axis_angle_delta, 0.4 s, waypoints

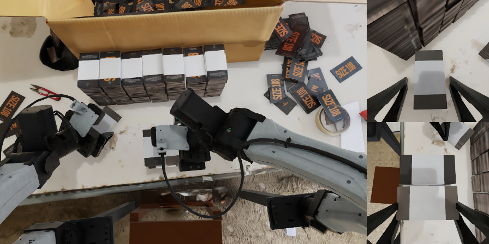R 197 14 83, 0 48 -88, 100 0 0, 89. L 283 232 25, 45 -42 -79, -68 -73 0, 79. Camera 115 10 707, 22 -2 -97, -11 -99 0

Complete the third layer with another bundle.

right position: 0.1 0.1 -0.5; rotation: 0.62 -0.39 -0.68 0.3; gripper: 7.5
left position: -0.4 0.2 -0.6; rotation: 0.38 0.83 0.41 1.2; gripper: 8.0
